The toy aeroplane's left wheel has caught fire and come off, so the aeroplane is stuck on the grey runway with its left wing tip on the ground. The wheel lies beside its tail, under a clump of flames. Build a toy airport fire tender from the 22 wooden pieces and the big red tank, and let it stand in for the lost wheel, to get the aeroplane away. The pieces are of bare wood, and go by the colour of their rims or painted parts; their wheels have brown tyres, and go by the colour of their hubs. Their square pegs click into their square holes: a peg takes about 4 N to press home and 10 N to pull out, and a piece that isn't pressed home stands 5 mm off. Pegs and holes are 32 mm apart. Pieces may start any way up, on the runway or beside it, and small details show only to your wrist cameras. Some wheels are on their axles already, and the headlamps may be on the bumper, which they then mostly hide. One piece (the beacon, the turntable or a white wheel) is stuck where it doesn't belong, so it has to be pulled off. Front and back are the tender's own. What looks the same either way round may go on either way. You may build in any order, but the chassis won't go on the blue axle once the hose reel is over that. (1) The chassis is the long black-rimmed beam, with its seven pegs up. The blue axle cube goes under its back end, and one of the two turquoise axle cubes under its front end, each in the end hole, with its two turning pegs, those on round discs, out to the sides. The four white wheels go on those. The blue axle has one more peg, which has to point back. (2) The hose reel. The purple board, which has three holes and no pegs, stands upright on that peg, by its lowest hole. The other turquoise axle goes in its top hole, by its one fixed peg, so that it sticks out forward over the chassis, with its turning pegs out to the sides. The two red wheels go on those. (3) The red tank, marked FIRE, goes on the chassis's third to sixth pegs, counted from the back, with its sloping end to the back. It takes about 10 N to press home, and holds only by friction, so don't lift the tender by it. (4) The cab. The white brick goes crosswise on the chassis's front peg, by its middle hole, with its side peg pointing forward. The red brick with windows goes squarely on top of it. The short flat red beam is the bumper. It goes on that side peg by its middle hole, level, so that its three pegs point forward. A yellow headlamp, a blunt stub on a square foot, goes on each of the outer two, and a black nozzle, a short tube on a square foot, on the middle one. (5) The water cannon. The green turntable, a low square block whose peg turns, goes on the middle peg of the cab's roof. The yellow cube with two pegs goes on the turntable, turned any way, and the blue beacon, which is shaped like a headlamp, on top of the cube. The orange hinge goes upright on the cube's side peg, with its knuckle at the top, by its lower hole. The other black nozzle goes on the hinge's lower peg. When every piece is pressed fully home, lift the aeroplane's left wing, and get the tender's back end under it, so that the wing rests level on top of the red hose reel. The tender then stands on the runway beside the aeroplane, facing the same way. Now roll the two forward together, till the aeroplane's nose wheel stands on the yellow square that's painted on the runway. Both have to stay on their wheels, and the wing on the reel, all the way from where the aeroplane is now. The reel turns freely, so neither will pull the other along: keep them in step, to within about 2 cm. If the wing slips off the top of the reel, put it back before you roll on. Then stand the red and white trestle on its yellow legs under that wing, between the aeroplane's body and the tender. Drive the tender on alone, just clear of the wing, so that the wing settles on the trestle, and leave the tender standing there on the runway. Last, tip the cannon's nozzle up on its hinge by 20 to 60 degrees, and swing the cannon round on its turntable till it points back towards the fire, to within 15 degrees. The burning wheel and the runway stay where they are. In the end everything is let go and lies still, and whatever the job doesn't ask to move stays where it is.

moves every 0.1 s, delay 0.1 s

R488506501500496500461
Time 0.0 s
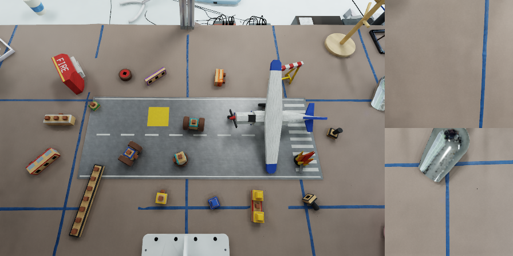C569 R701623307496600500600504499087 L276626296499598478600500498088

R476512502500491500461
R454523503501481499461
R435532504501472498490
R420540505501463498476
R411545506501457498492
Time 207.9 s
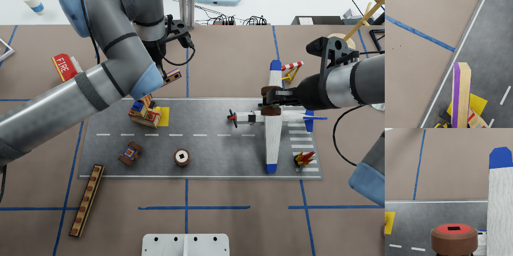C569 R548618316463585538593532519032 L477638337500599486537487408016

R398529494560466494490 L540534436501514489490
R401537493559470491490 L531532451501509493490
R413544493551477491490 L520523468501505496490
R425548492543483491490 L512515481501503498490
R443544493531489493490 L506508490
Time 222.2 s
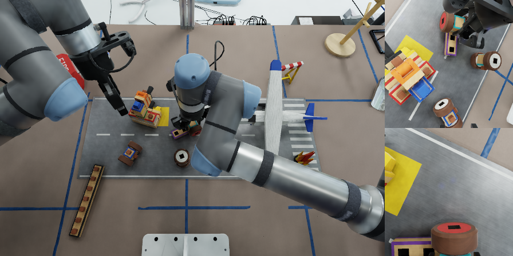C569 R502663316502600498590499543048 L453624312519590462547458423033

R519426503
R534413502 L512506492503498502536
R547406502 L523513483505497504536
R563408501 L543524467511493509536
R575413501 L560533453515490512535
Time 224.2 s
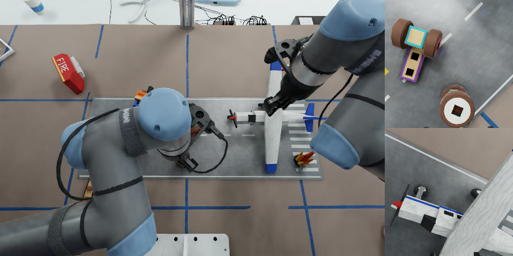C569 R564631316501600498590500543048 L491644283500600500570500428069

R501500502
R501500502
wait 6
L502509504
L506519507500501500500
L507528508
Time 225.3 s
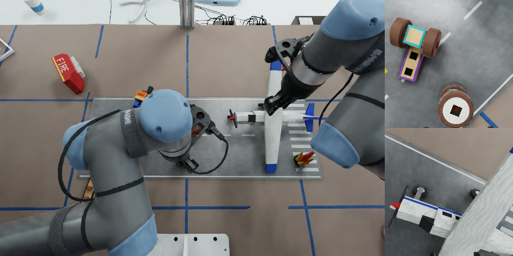C569 R565631316501600498591499543048 L491645283500600500570500428069

L508535508
L506534505
L504532503
L502523501
L501515501
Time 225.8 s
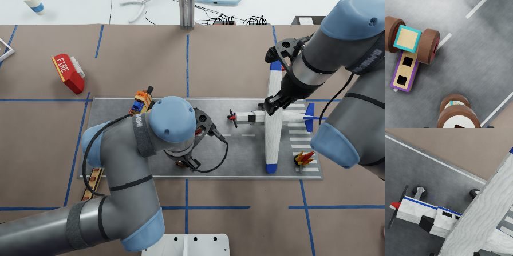C569 R565631316502600498591499542048 L493655285500600500569500428069

L500509500
L499506500
L499504500500501500460
L499502500500501500460
L499502500500501500460
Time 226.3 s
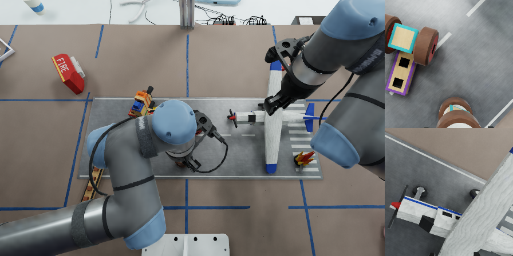C569 R565631316501600498591499542048 L493657285500600500569500428069

hold
L500501500500500500460
L500501500500500500460
L499501500500500500460
L499501500500500500460
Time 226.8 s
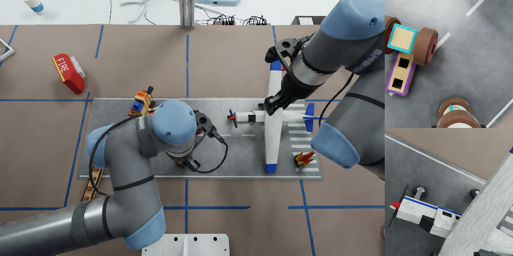C569 R565631316501600498591499542048 L493657285500600500569500427052

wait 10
R496501487502496504500 L500489500
R493501475504491508500 L501478499499500499490
R488502454510483517500 L515466496497508493490
R485501438515476523500 L530457494495515486490
R482501427520471528500 L551458491493527474490
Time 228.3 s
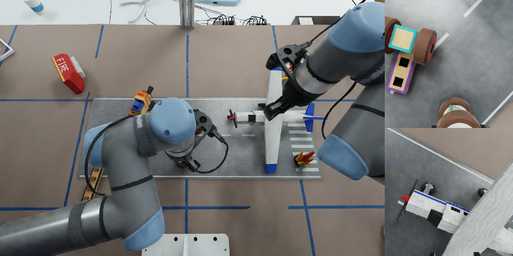C569 R563632309493600503586505551048 L494652284503600498566497425052

R480500421524468531500 L567462488491537463490
R477500419528467531500 L576470486493543455490
R475501418530467531500 L580479485495546450490
R471506423530470528500 L578485485500544449490
R469510428530474526500 L575490485503541449490
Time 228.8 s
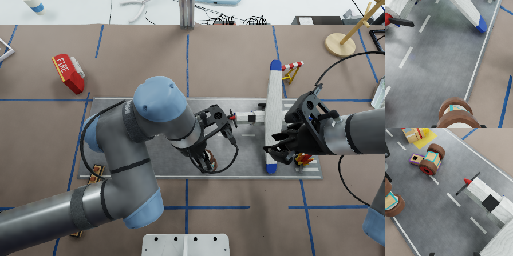C569 R555634286459589521560510579048 L516644280540590482525470408052

R471513444524481520500 L564490487504533456490
R475516458518486515500 L553491489505526464490
R484512473511492509500 L535493493504517476490
R490509484507495505500 L521494496503510485490
R495505492504498502500 L511496498502505492490
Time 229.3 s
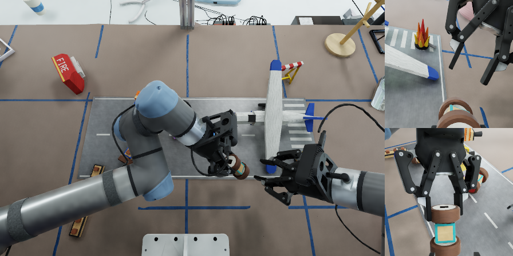C569 R547637272440574529545501589048 L533642276564570470486472405052

R498503496 L506497499501502496490
R500502498 L504498500
L503498500
R501501500 L502498500
L502498500
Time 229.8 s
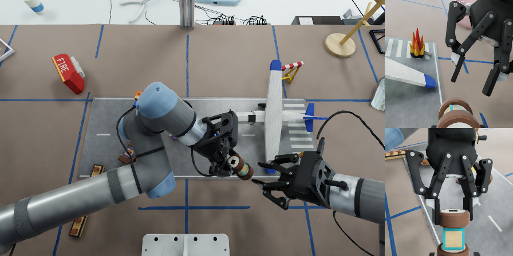C569 R547638271439573530544500590048 L534641276566569469483473405052

L502498500
L502498500
L502498500
L501498500
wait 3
R492505505
R484510509499499501500
R476515513
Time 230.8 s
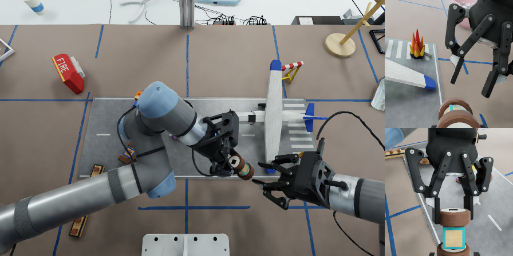C569 R546638271439574530544500590048 L534641276566568469483473405052

R471519514
R472520513
R475520512
R482515508
R488509506
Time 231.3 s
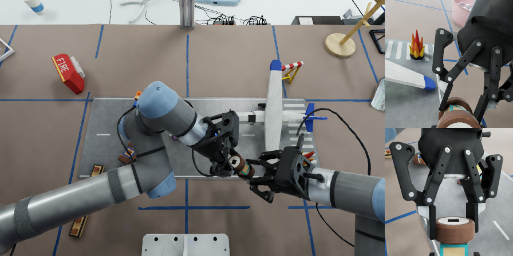C569 R539644275439573529544501590048 L534641276566568469483473405052

R493505503
R496501502
R497500501501500500460
R498499501501500500460
R498499501501500500460
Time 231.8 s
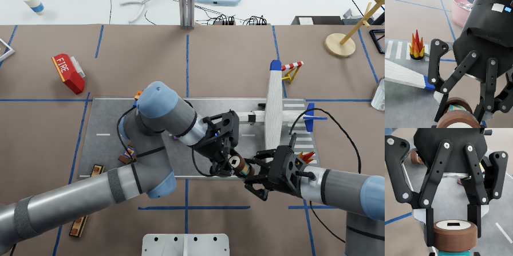C569 R538646276439573529544501590048 L534641276566568469483473405052

R498499500
R498499500500500501467
R498499500500500501468
R498499500500500501468
R498499500
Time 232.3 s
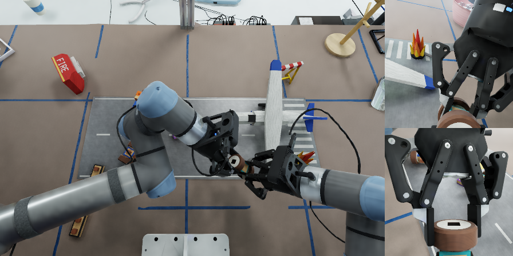C569 R537646276439573530544500590032 L534641276566568469483474405052

R498499500
R498499500
R499498500
R499498500
R499498500
R499498500
R499498500
R499498500
R499498500
R499498500
R499498500
R499499500
R499499500
R499499500
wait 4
L500500500500500500517
L500500500500500500517
L500500500500500500517
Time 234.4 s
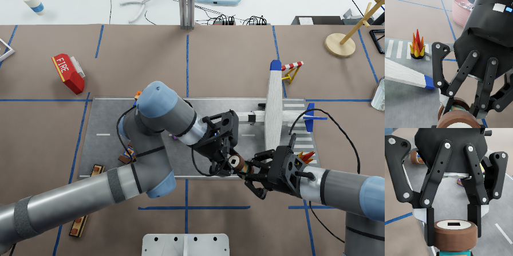C569 R537646276439573530544500590032 L534641276566568469483473405052

L500500500500500500517
L500500501500500500513
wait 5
R512490503
R523480505
R540465508
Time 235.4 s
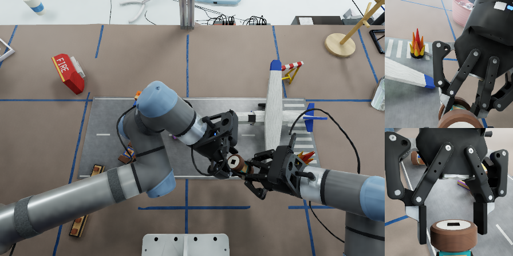C569 R538645276438573529543501590032 L534641277566568469483473405069

R552455510
R550456509 L491490504
R545460508 L481480508
R532472506 L468470512
R520482504 L458464514499499501500
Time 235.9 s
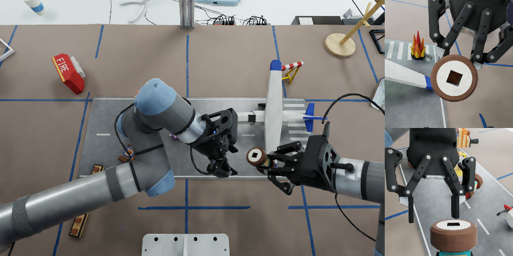C569 R552633279438573529544501590032 L532638278566568469483474405069

R511490502 L444471506497496505500
R506494501 L433480497496492509500
R503497500 L418493485493486515500
R502498500 L407502475491481520500
L399511467489476525480
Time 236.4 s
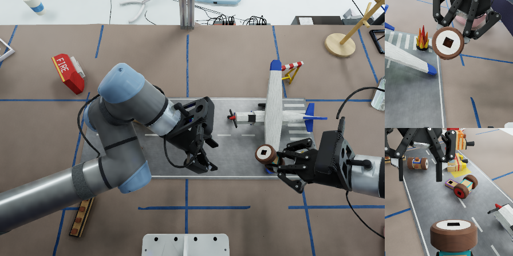C569 R554631279438573529544501590032 L513631278563572471493469405069

L395516462488472528480
L394521456488469529480
L393524454489466530490
L394527453490464530494
L394528452491462530500
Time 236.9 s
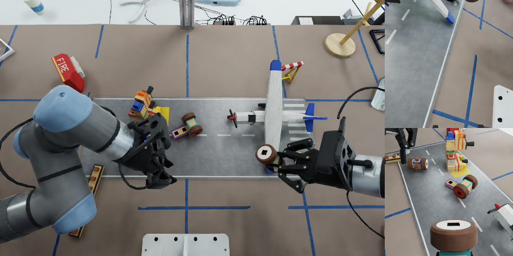C569 R554631279438573529543501590032 L482637267547586479532461414049

L395529451493460530500
L395530451495459530500
L396531450497459529500
L396531450499459528500
L397531450501459526500
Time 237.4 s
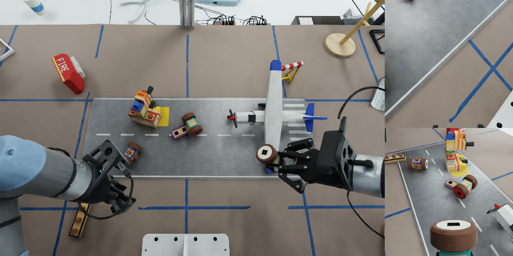C569 R554630279438573530544500590032 L451646252525596489575473439049

L397531451503459524500
L403528454504463521500
L410526458505467518500
L426520466504475514500
L441515473504481510500
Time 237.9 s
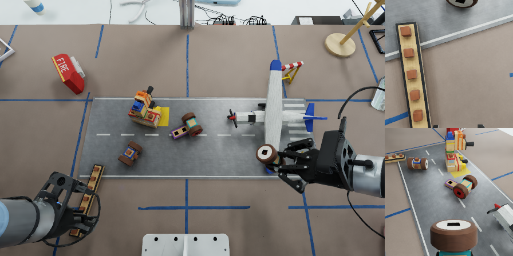C569 R554630279438573530544500590032 L422655239505600498596494473049

L461510482502488507500
L476505489502493504500
L487503493501497502500
L493501496
L496500497
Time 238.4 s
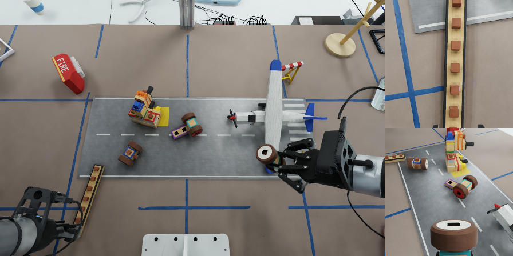C569 R554630279438573530544500590032 L413658235500600501598500482049

L498500498
L499500498
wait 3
L500509503
L500519508
L500529510
L501536511
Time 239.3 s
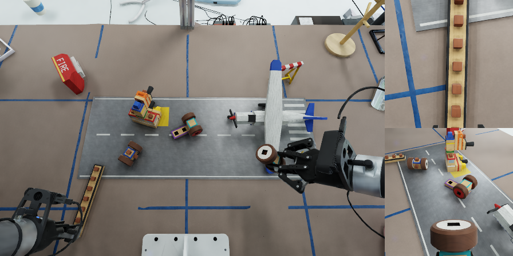C569 R554631279438573530544500590032 L412660235500600501598500482049

L501535509
L501533506
L501523504
L500515502
L500509502
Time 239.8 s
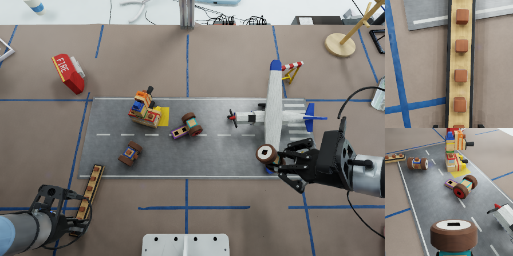C569 R554631279438573530544500590032 L412669237500600501598500482049

L500504501
L500502501500500500460
L500501501500500500460
L500501501500500500460
hold
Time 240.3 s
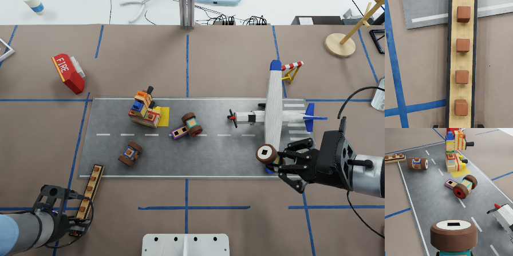C569 R554631279438573530544500590032 L412670237500600501598500482033

L501501501500500500467
L501501501500500500469
L501501501500500500469
L500500500500500500469
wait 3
R486495499500500503490 L501487501
R472490499500500506490 L502474502500499498490
R447481498501499514490 L511454511502496490490
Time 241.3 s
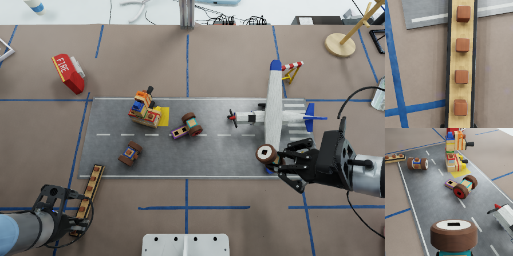C569 R553630279437572530544501590032 L413669237500600500598500482032

R427473497501499522490 L519439520504492483490
R410467496502498529490 L530428532505487470490
R400462496502497533490 L539421540506482460490
R395460495502497536490 L544420545506479452490
R392458495501496537490 L547420548505478446490
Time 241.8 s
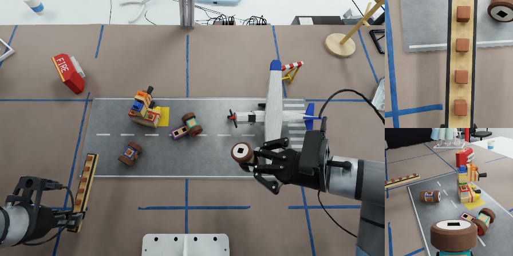C569 R529621278420553529540510591032 L421650245526596507596474493032

R391458494501496537490 L547423549502478443490
R390459493501495537490 L546426549500479441490
R390460492501495535490 L545429549497482440490
R390462491501495533490 L545430549495484439490
R396466490500495528490 L544431549493487438490
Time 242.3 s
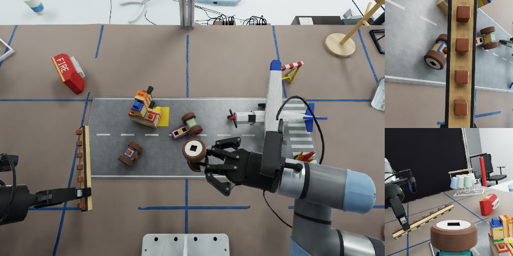C569 R496610277405519526530522593032 L436629260574565519564424512032

R403470490500496524490 L544431549492489438490
R421476491500497518490 L542434548491492442490
R437482492500498513490 L540436546491494446490
R458488494500499508490 L533447538493497457490
R475493496500499505490 L526456531495499467490
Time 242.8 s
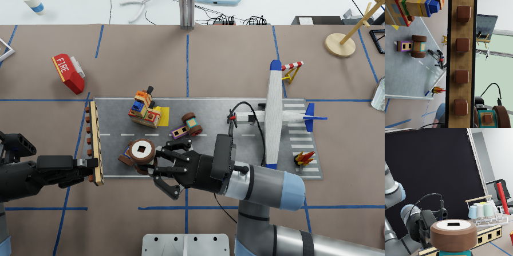C569 R471602274403499522521528594032 L450609274596514524508403524032

R486496498 L517470521497500478490
R493498499 L510482513498500487490
R497499499 L505490508499500493490
L502495504499500497490
L501497502
